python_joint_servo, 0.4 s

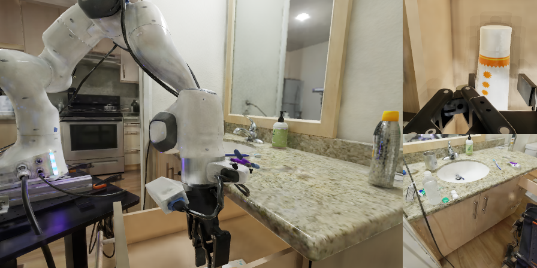R joints -55 49 -24 -110 31 160 -73, 77 -631 -115, -10 -15 -98, 47 86 -18, 55. Camera -207 -820 192, 80 59 -14, 60 -80 3
arm.servo_j([-0.960, 0.850, -0.426, -1.920, 0.541, 2.791, -1.270])
arm.gripper.move(0.055)

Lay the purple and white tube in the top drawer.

arm.servo_j([-0.813, 0.700, -0.539, -2.004, 0.493, 2.683, -1.190])
